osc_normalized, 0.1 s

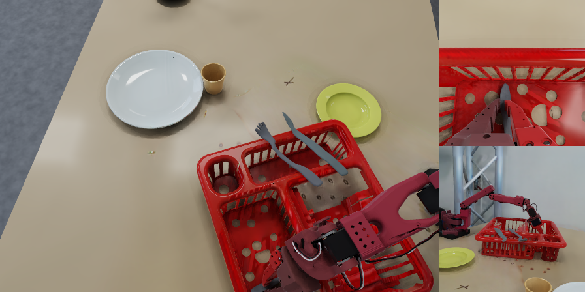R 314 158 20, 43 23 -87, 40 -92 -4, 4. Camera 380 212 568, 3 -45 -89, -100 -7 0

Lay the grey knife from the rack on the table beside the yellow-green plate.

[0.001, 0.002, 0.020, -0.016, -0.010, 0.035, 1.00]
